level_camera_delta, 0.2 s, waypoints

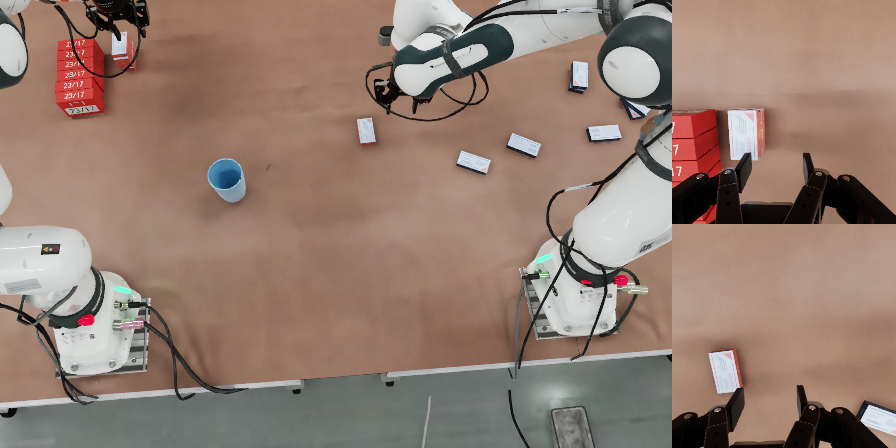R 143 1087 683, -1 100 -7, 100 1 2, 58. L -523 1073 894, 1 100 0, 99 -2 11, 58. Camera 1184, -1 94 34, 100 1 0

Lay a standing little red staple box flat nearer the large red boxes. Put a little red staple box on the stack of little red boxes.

R539484493499498503499 L528492479499498502499
